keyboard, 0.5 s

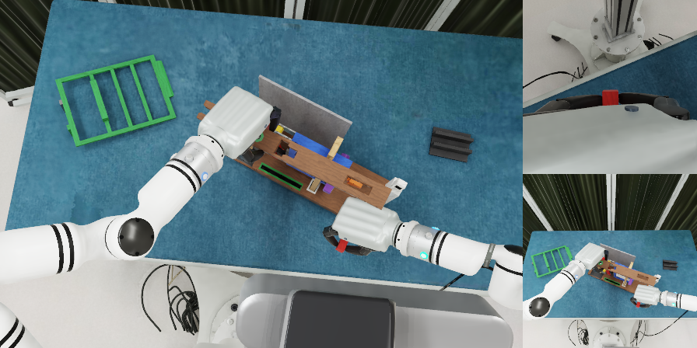R 158 967 61, -22 89 -41, -88 0 48, 14, tips -9 83 130, -8 121 136, -15 90 84, -33 89 79, -52 94 76. L 7 795 229, 38 92 -8, 47 -12 87, 36, tips -7 65 136, -5 122 143, 6 84 87, 23 85 82, 42 91 79. Camera 1118, 0 98 21, 100 0 0

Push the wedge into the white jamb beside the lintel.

R> x14 L> d53 r5 w6 e1 j4 x36
